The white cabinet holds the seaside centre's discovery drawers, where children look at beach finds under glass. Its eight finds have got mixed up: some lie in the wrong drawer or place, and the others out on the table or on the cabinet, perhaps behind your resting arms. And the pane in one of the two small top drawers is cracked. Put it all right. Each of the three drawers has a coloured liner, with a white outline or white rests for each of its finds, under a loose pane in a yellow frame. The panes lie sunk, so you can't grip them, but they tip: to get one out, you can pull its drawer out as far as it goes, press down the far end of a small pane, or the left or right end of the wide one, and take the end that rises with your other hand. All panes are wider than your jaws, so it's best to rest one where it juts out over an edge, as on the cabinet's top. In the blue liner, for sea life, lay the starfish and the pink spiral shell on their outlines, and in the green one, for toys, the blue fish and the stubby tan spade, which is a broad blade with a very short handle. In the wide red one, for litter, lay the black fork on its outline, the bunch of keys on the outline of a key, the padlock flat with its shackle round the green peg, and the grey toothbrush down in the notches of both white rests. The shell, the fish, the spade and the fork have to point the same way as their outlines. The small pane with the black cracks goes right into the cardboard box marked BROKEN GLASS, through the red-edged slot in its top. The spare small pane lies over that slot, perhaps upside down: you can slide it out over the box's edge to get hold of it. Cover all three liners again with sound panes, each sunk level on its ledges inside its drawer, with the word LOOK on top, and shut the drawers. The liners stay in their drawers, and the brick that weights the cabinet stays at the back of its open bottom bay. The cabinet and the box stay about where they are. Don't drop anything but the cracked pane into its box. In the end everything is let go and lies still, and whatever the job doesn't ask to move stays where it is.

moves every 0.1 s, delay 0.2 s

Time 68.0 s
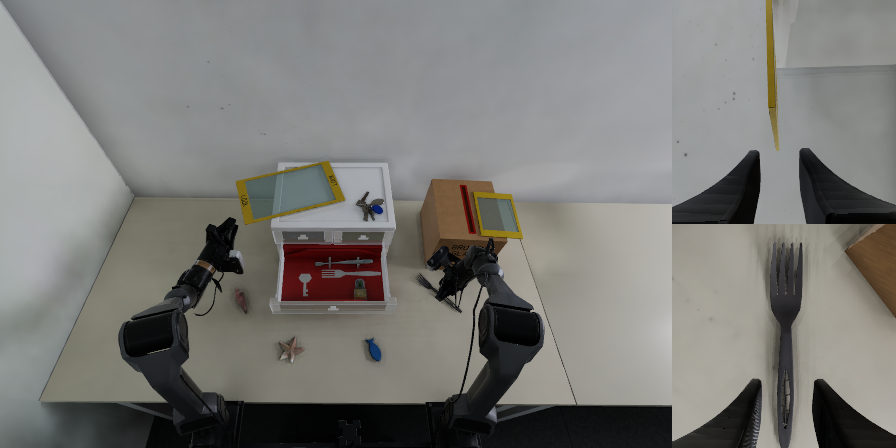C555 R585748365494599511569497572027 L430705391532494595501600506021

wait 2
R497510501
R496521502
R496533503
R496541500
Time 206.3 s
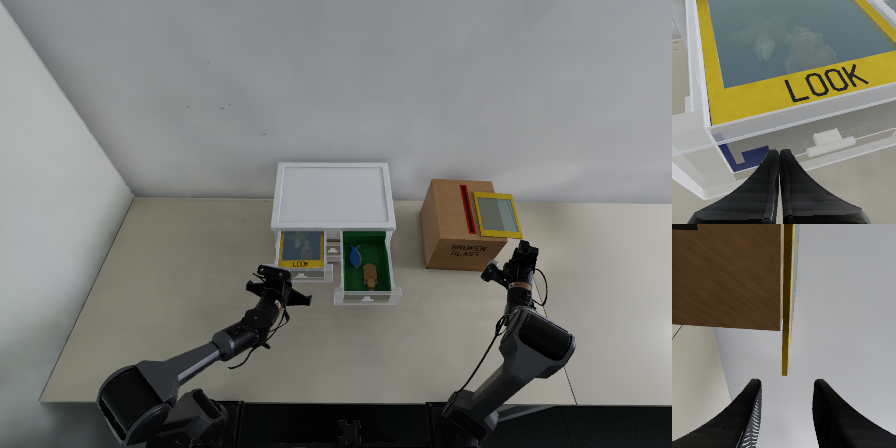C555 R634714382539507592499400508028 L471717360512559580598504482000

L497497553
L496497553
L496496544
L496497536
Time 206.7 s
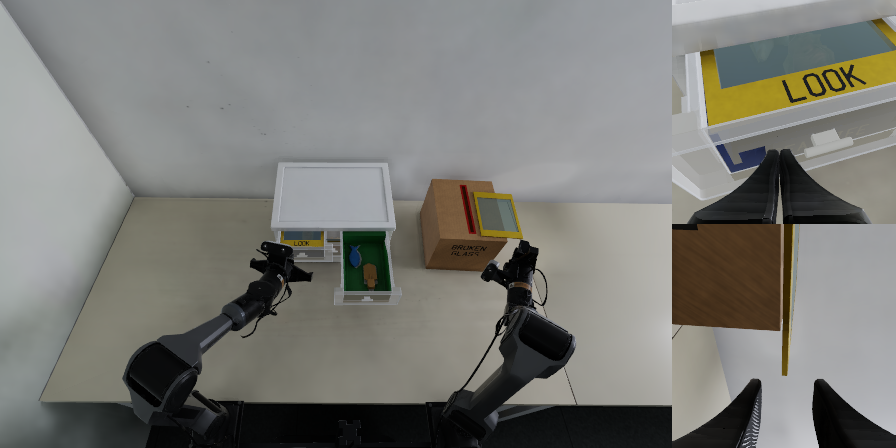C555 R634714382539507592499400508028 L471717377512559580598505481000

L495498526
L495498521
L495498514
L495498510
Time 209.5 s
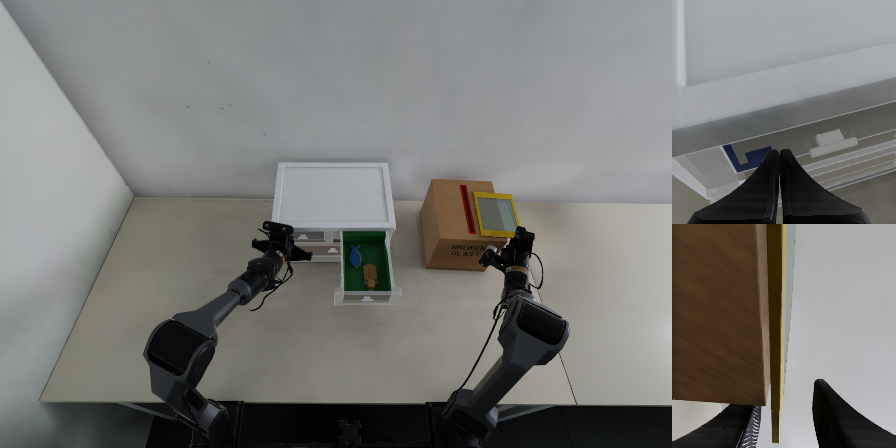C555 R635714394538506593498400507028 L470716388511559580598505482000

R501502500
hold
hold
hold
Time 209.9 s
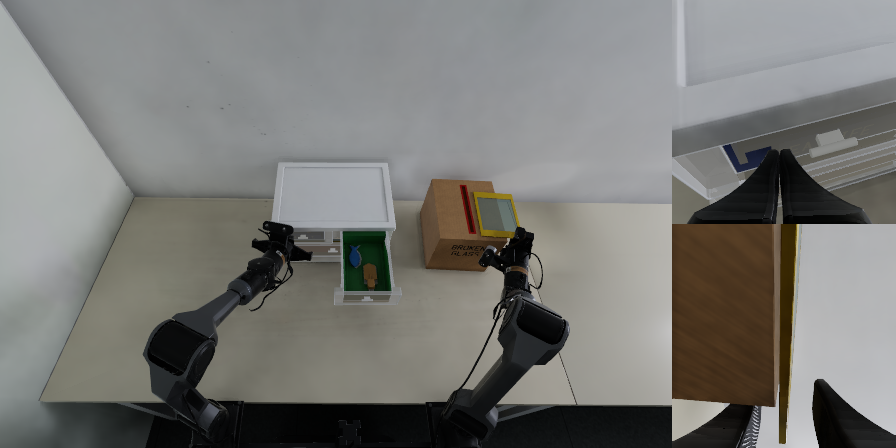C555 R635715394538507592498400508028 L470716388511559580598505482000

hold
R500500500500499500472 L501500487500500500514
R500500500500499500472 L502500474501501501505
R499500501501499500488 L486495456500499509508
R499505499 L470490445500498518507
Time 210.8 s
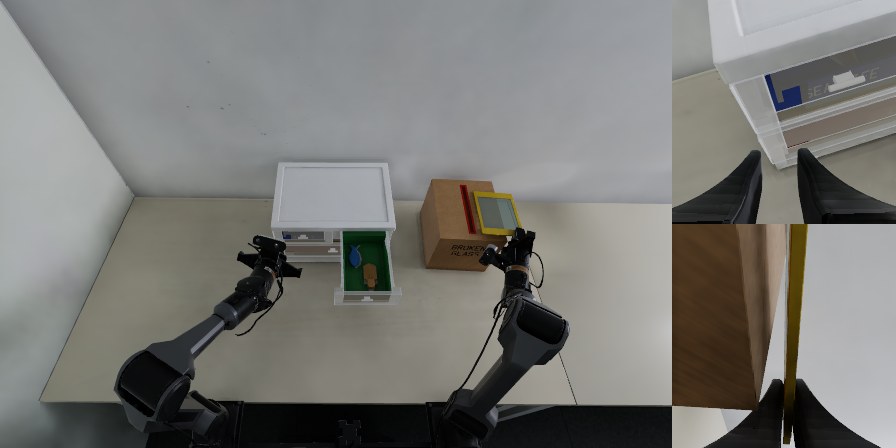C555 R635713395538505593499400505004 L459710371497560580596523486025

R499505499 L446488440477502506514
R498493499 L446488437478504496521
R498482499 L451486437482506488515
R498476499 L459484443495504483518
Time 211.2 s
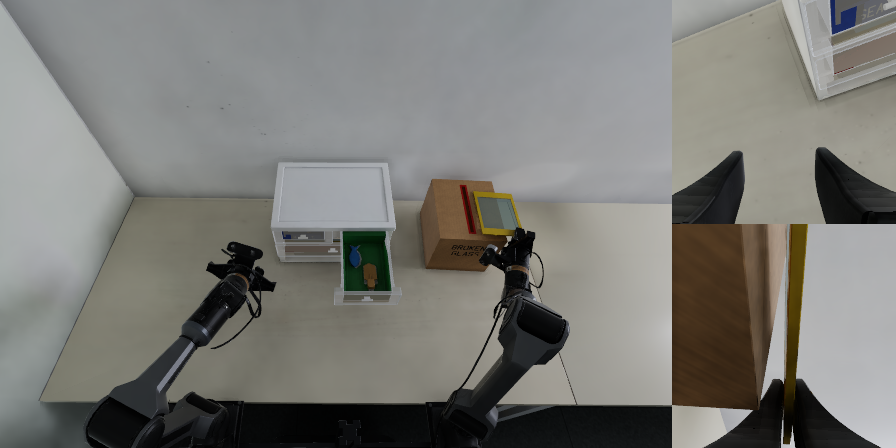C555 R635713395537504593499400505004 L440706354491576565595526483047

R498471500 L466484449505502482512
R499475501 L479488464511499487509
R500478501503501501497 L489494475511499492500
R500479502505501501497 L498499487507500495500
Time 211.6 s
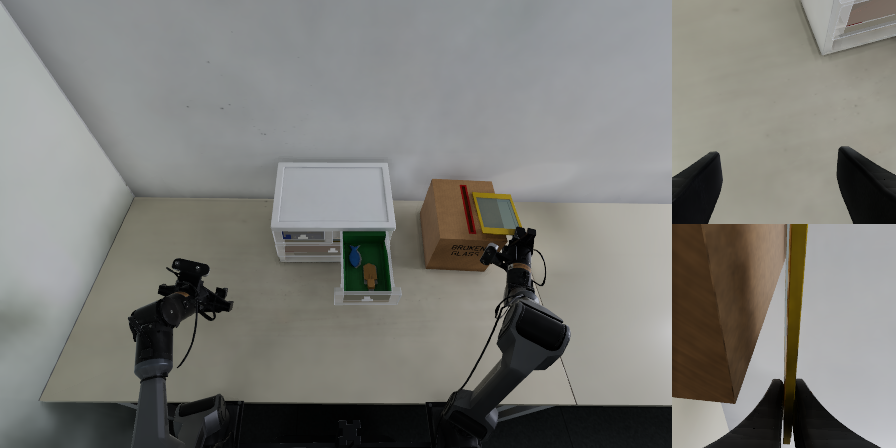C555 R634711394537510592498401511004 L424699338504576565598508484067

R500480502505501501497 L502503493503500497500
R501480502505501500497 L504505496
R501480502505501500497 L505505497
R501481501505501500497 L505505497
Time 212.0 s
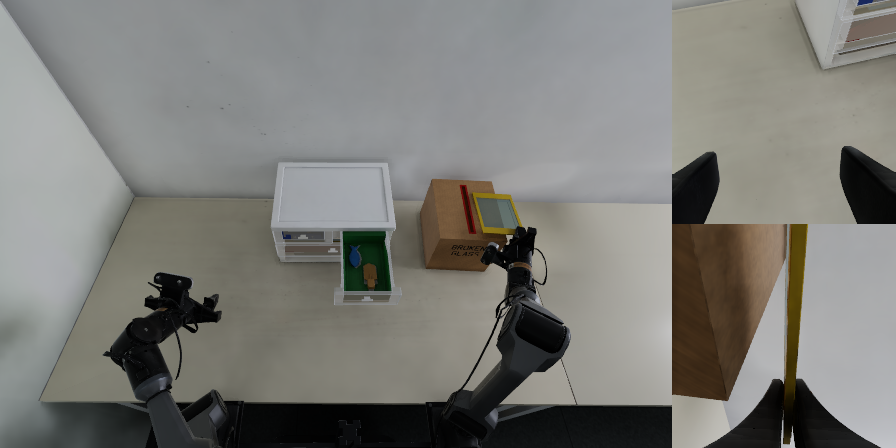C555 R634710394537511592498401512004 L423697335506572570599507485069

R501483501506500500497 L505505497
R501484502506500500497 L504504498
R501487502505500500497 L503502499
R500490501504500500497 L502501500
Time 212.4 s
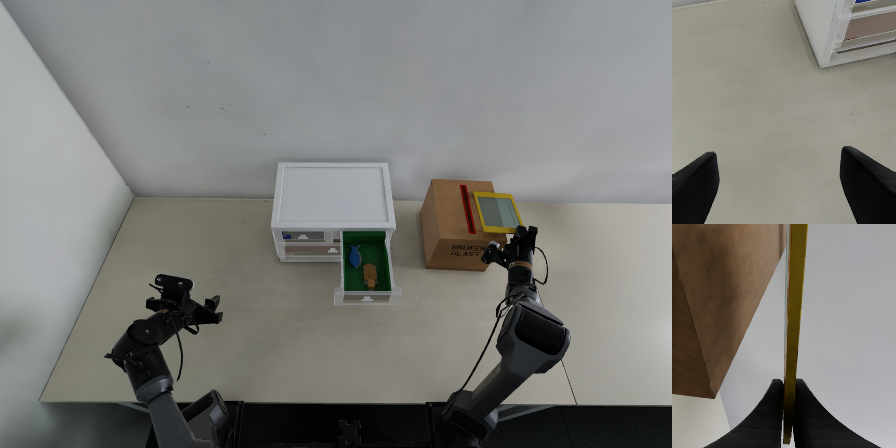C555 R635709394537510592499401511004 L424698335506572569599506485069

R500494500
R500497500
hold
hold
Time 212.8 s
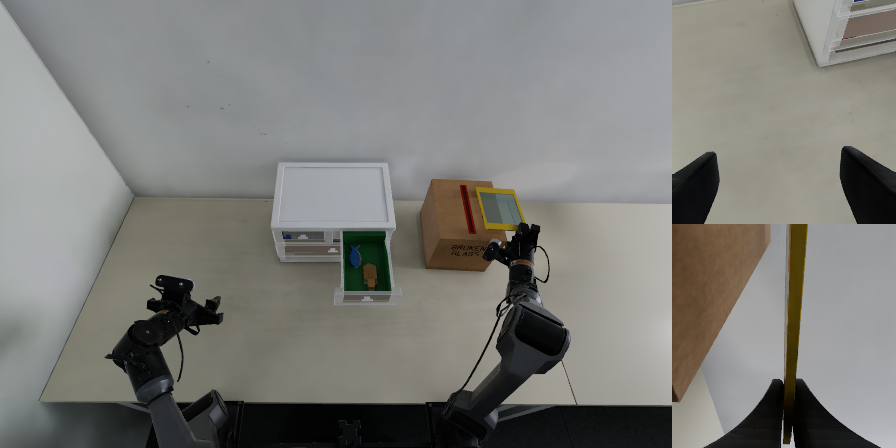C555 R635706395538507592499400508004 L424698335507572569599505485069

hold
R490500494502500507497
R480499488505501515497
R465499480509501527497
R455499475512500534497
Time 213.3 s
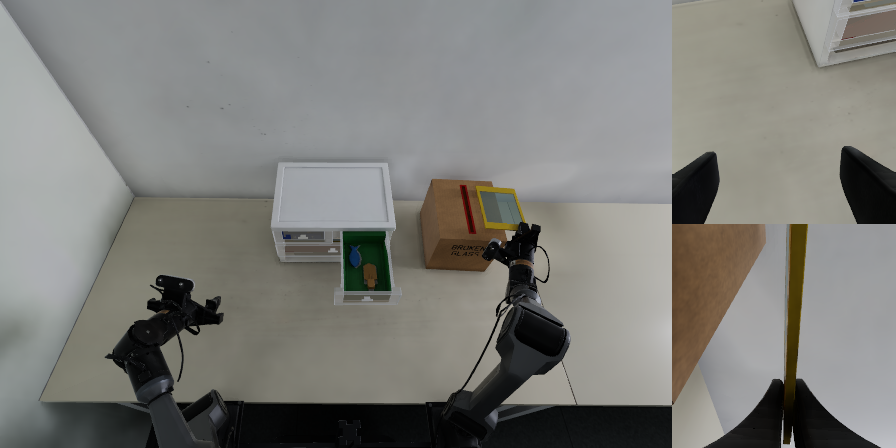C555 R633705393538506592505400505004 L424698335507572569599505485069

R450499471513500538497
R450498470514499539497
R450498469514498539497
R450499469514497539497
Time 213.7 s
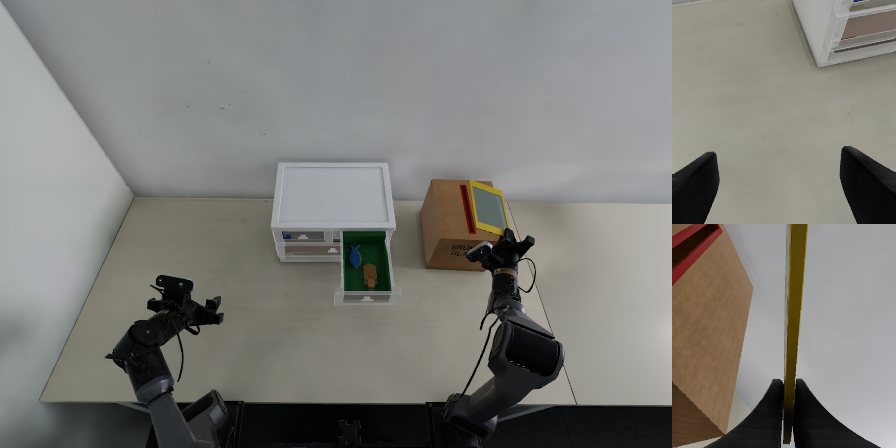C555 R616702385536507593543410490004 L424698335507572569599505485069

R450499469513496539497
R450499469512495539497
R450499470511493539497
R451500470511491538497
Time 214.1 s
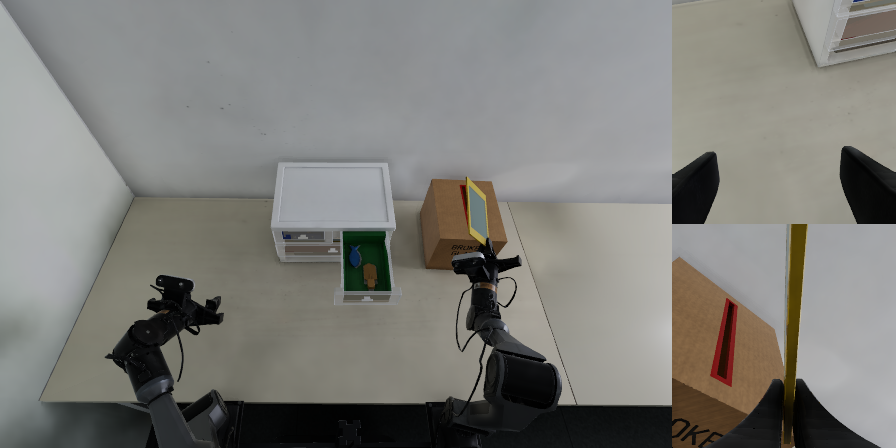C555 R599699375530505595578440479004 L424698335507572569599505485069

R451500471509489538497
R451501473508488537497
R451502475506486537497
R451503477504485536497
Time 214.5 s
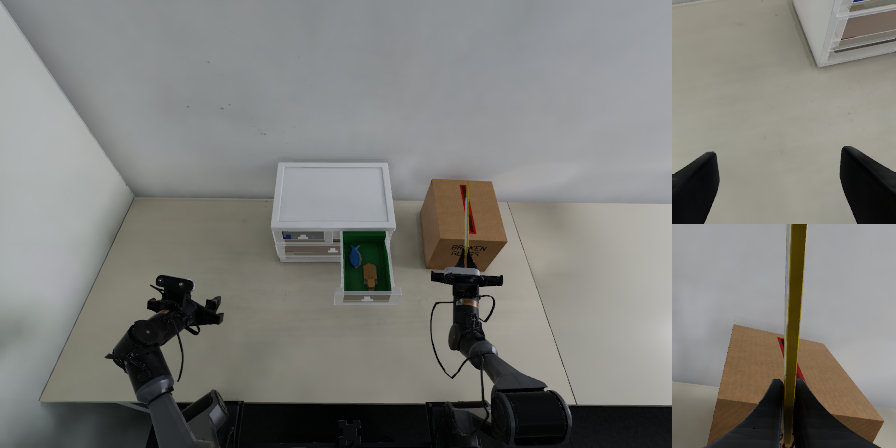C555 R582696366518502598597484483004 L424698335507572569599505485069

R450504479502485536497
R448505481500484535497
R448506483498484534497
R447507484496484534497
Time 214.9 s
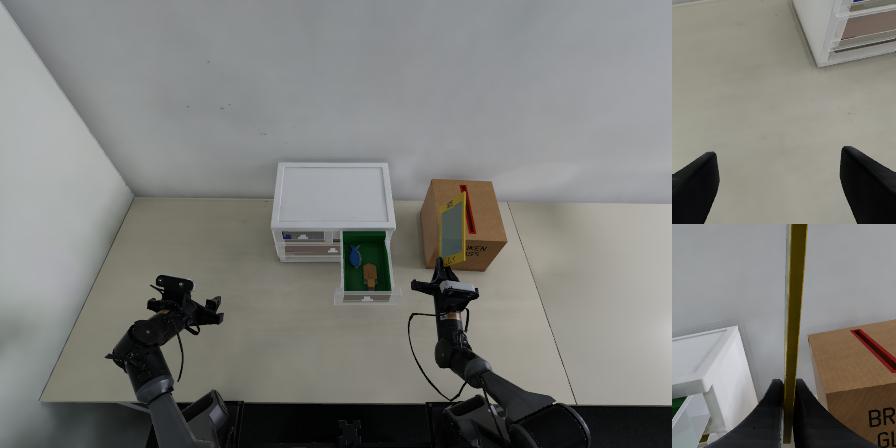C555 R564694359500499600596529500004 L424698335507572569599505485069

R445507485494484534497
R444506486492485534497
R441506487490486534497
R440506487489487533497
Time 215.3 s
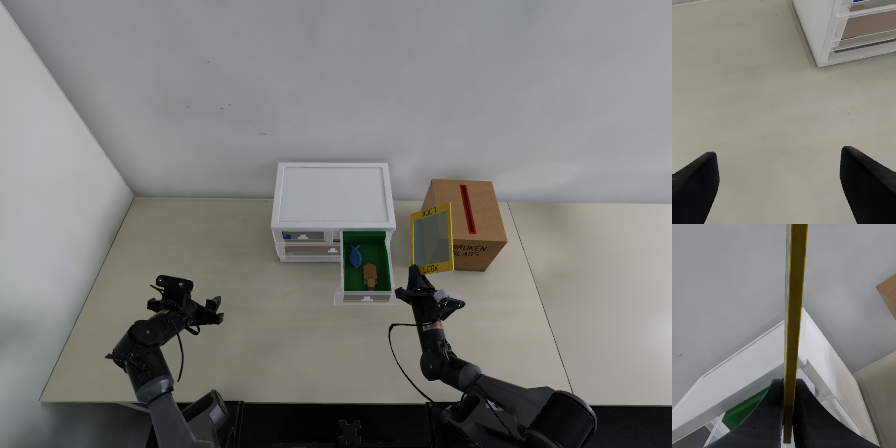C555 R547694354483499599572568513004 L424698335507572569599505485069

R439507486488489533497
R438507486487491532497
R440508487486494531497
R442508487485496529497
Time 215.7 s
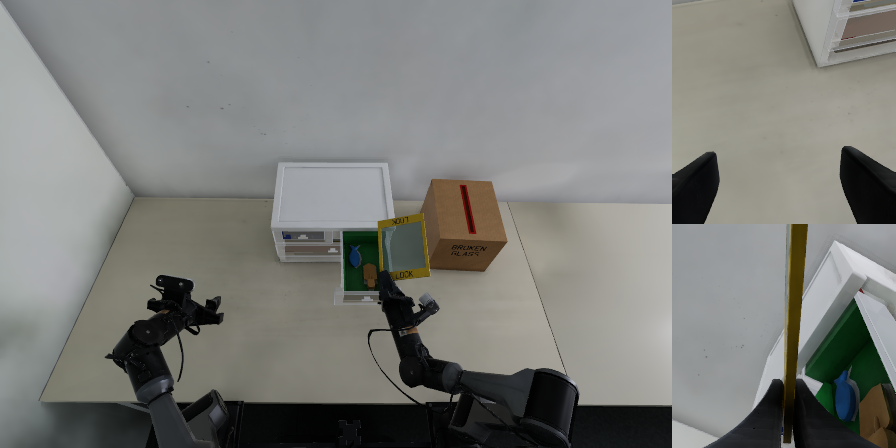C555 R527694350471501596533594509004 L424698335507572569599505485069

R461511494482498515497
R478514500479499501497
R490516503481498490497
R495515503484496486497
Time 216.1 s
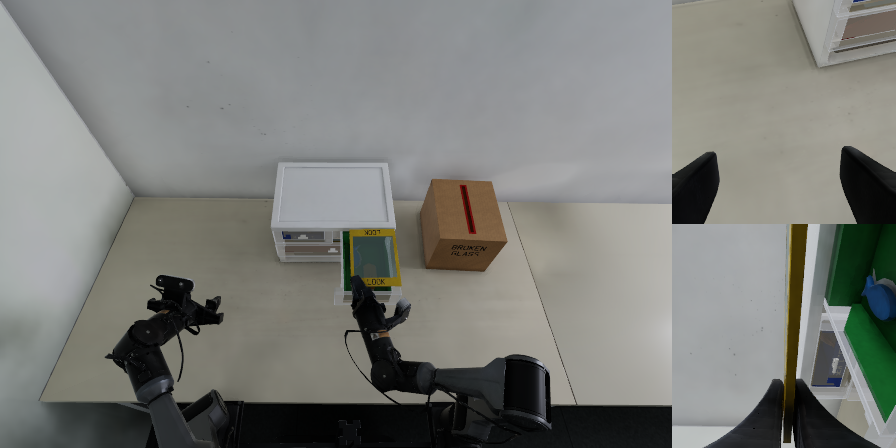C555 R513695347470510595504599491004 L424698335507572569599505485069

R497511502491496488497
R496508500496496490497
R495505499499496493497
R495504500500495494497
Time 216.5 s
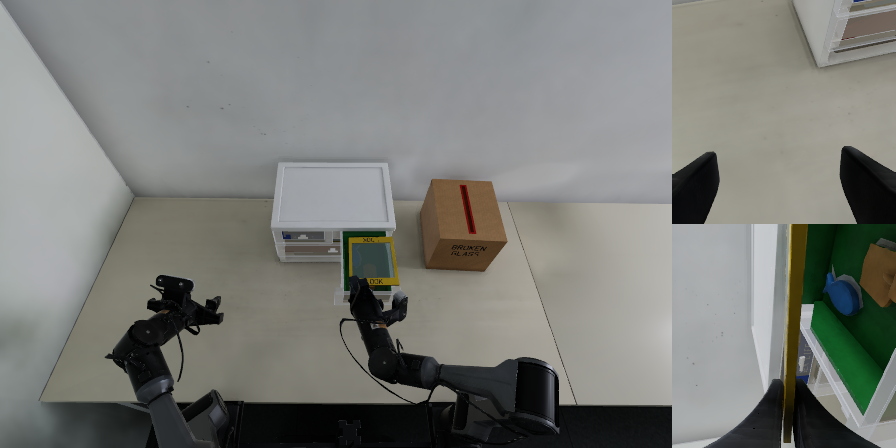C555 R513698348472526592510597476004 L424698335507572569599505485069

R494503500501495494497
R494504500501495494497
R495503499501496495497
R496502500501497496497
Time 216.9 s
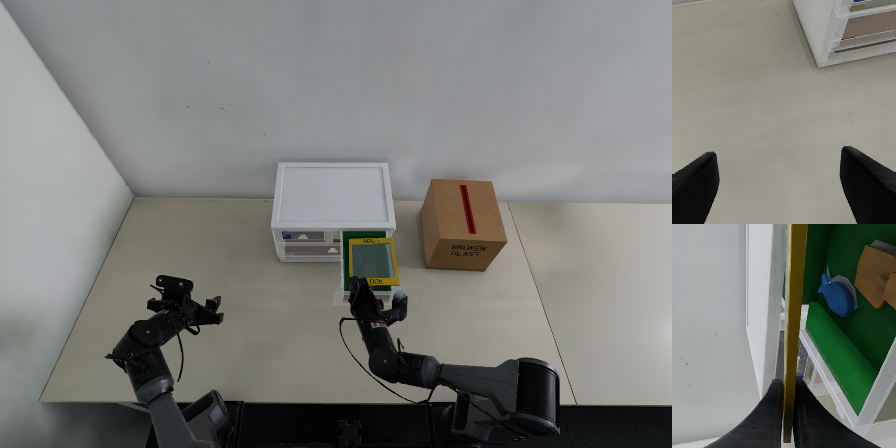C555 R513698348471527592512596475004 L424698335507572569599505485069

R498502500501499497497
R499502500
R500502500
R500502500
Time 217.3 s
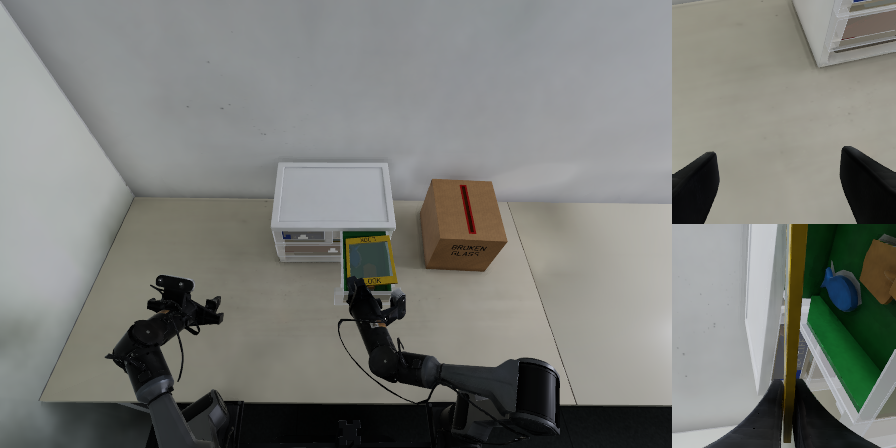C555 R512698348469527591515596477004 L424698335507572569599505485069

hold
hold
hold
hold
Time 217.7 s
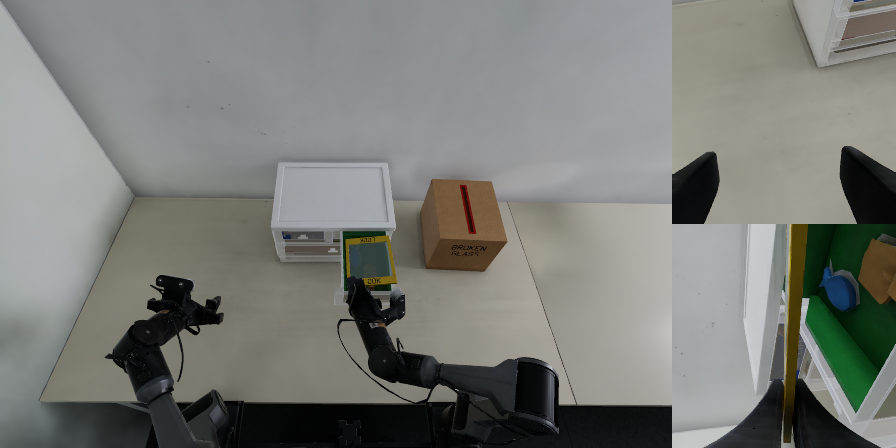C555 R512699348469527591515596477004 L424698335507572569599505485069

hold
hold
hold
R499500503501500501497
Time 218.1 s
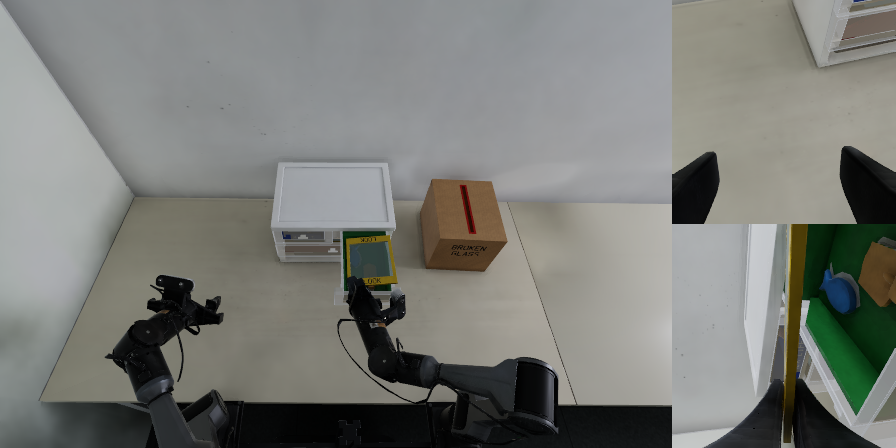C555 R512699348470527591515596477004 L424698335507572569599505485069

R499500506
R498504504
R500509503
R500512502
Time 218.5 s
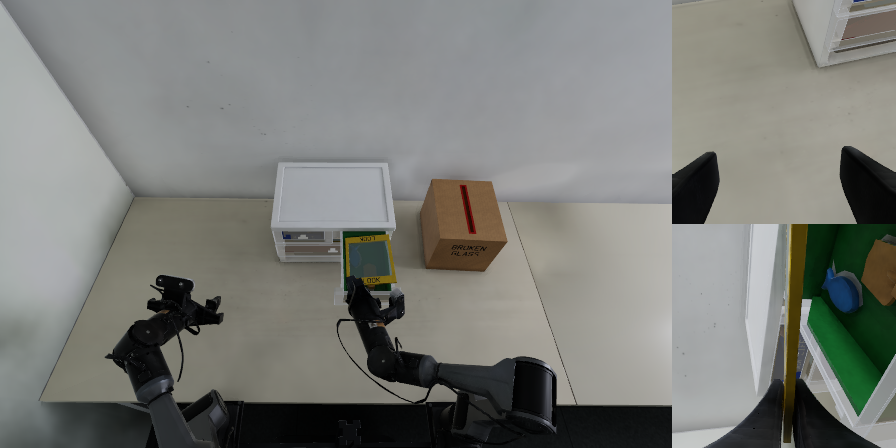C555 R512699349469526592516596478004 L424698335507572569599505485069

R501514501
R498509500500500500497
R494505499
R495501499
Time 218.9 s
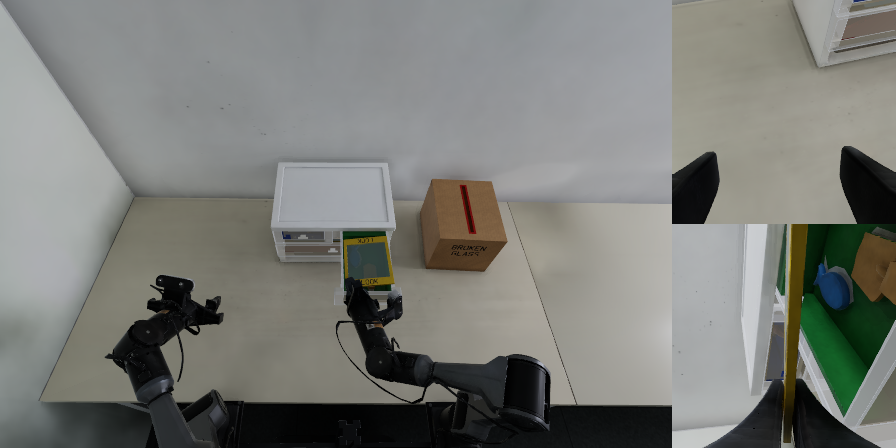C555 R511702349469526591516596478004 L424698335507572569599505485069

R496499500
R498498501501500504497
R499498503501501506497
R500499503500502507497
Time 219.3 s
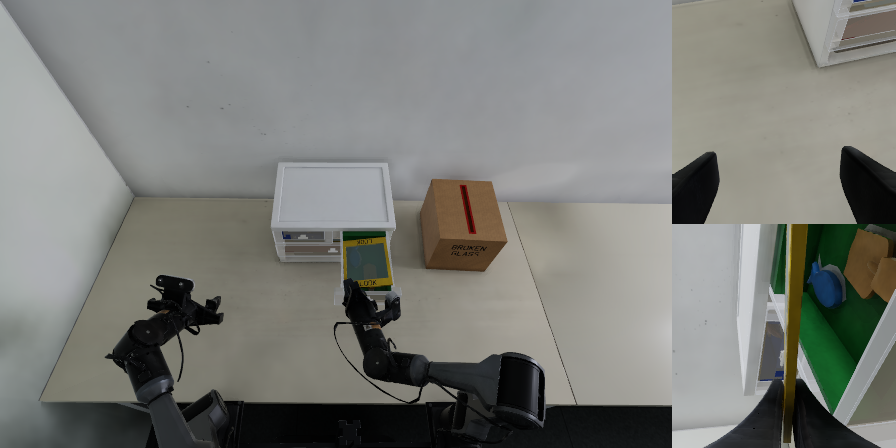C555 R510704349469526591516596478004 L424698335507572569599505485069

R500501503500501507497
R500502503500501508497
R500503504501501508497
R501504505501501506497
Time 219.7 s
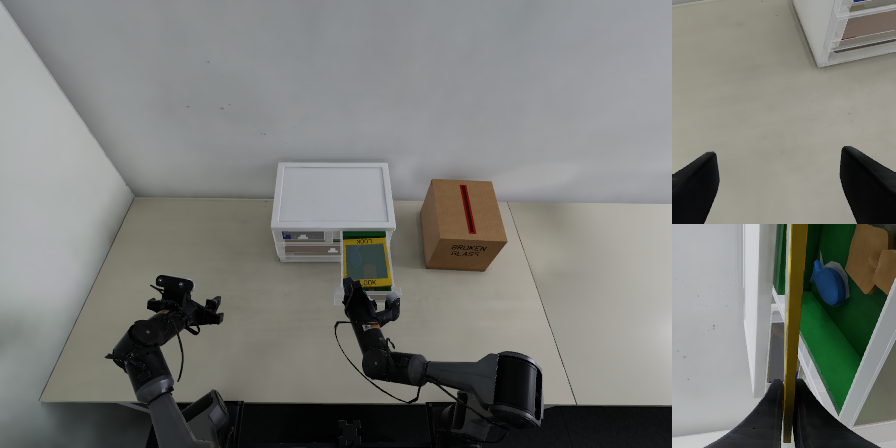C555 R510703350469523592508597479004 L424698335507572569599505485069

R502505506501501504497
R502504505
R501503503
R501502501
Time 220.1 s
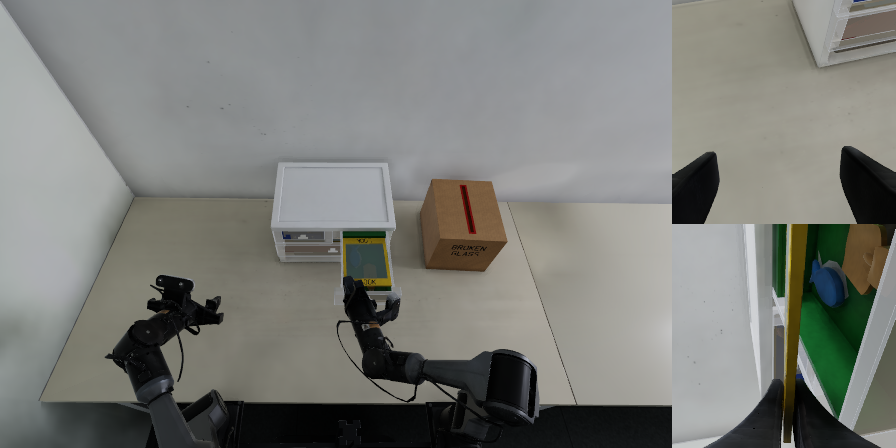C555 R510705351469520593503598480004 L424698335507572569599505485069

R502501501
R502501500
R502501500
hold
hold
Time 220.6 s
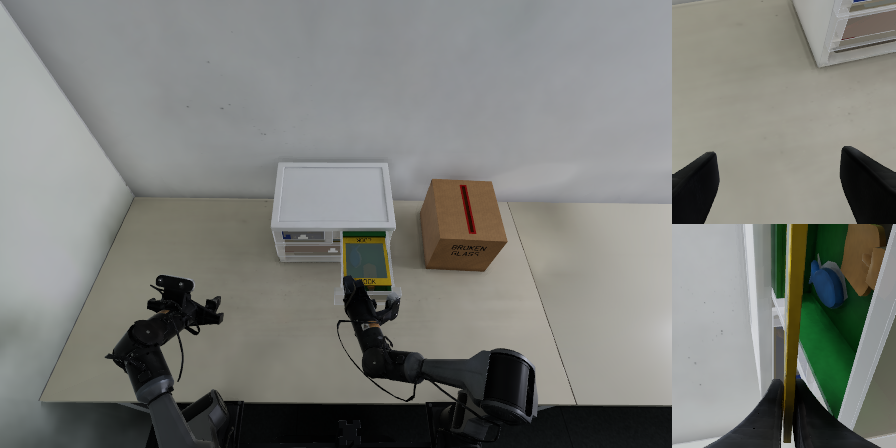C555 R510705352469520593503598480004 L424698335507572569599505485069

hold
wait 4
R500500500500500500514
R500500500500500500510
R500500500500500500506
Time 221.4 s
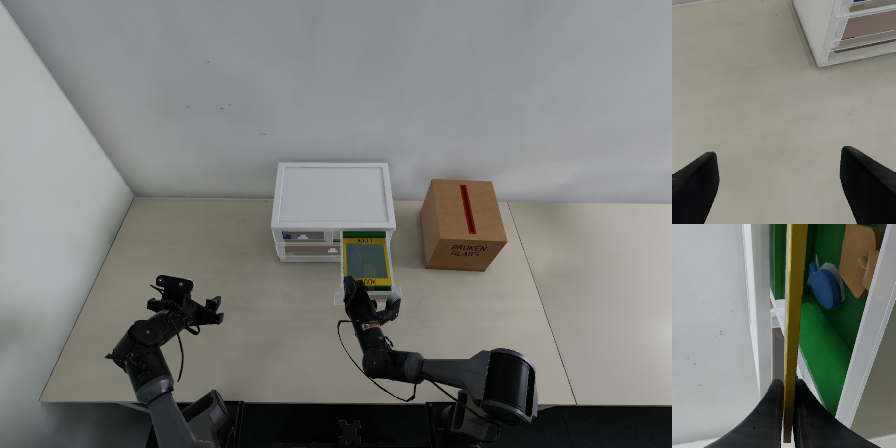C555 R510705352469520593503598480007 L424698335507572569599505485069

hold
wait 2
R499499492
R499498484499499500500
R501496476
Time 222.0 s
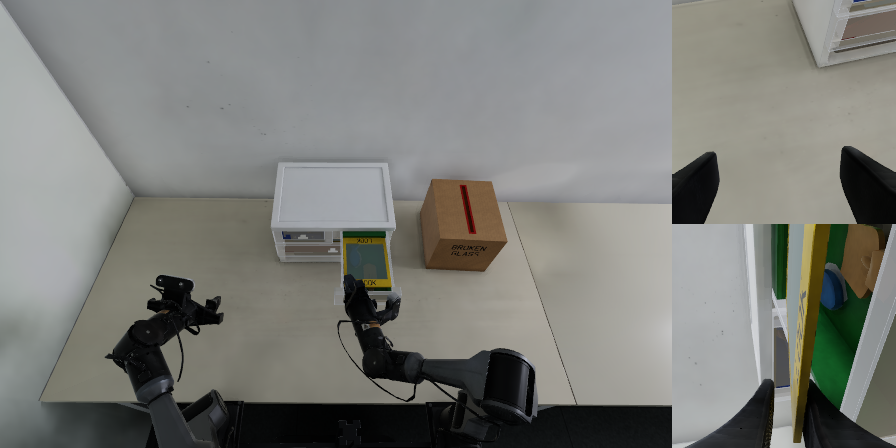C555 R510705352469520593503598480014 L424698335507572569599505485069

R502496471
R503497475
R503498480
R503500488
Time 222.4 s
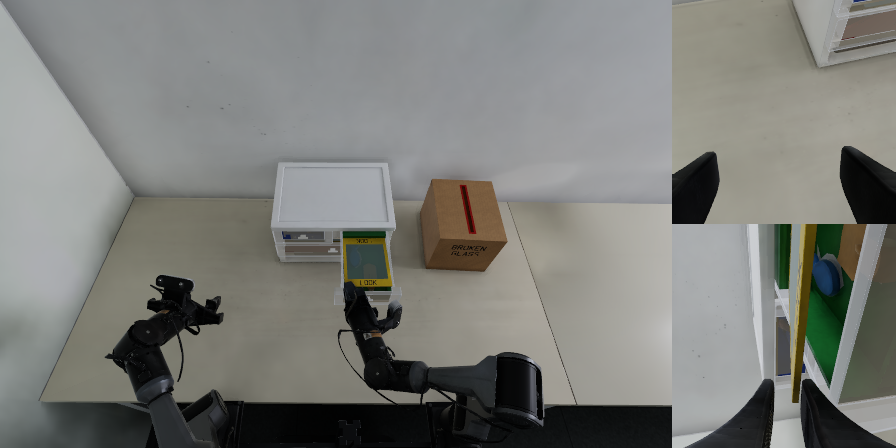C555 R510703344468519593503598481014 L424698335507572569599505485069

R502502493
R501503496
R500503496
R500503497
